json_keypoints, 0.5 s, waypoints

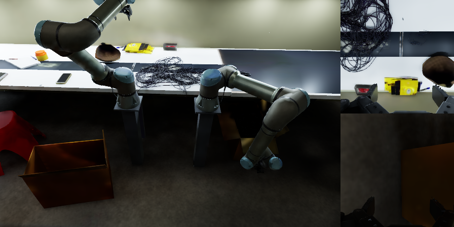R -102 -670 173, 61 0 -79, 79 0 61, 88. L 372 322 1044, 50 -1 -87, 0 100 -1, 87. Camera -1049 -74 1419, 77 4 -64, 5 -100 0
{"right": {"points": [-175.4, -669.9, 267.9, -144.6, -669.7, 140.1, -59.5, -670.2, 205.8]}, "left": {"points": [312.0, 323.2, 1147.5, 372.3, 376.0, 1043.3, 371.9, 268.7, 1044.0]}}

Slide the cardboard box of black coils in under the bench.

{"right": {"points": [-165.0, -668.7, 268.7, -135.5, -668.8, 140.6, -49.7, -669.1, 205.4]}}
